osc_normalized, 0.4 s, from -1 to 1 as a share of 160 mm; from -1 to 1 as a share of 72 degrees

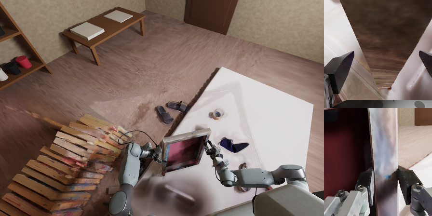R 520 -149 351, 99 4 -10, 2 -99 -11, 30. L 500 184 278, -8 -71 -70, -99 -4 16, 86. Camera 117 307 1444, 58 -15 -80, -25 -97 0

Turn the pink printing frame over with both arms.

[0.000, 0.000, 0.000, 0.000, 0.000, 0.000, 1.00, -0.002, 0.003, -0.003, 0.000, 0.000, 0.000, 0.12]
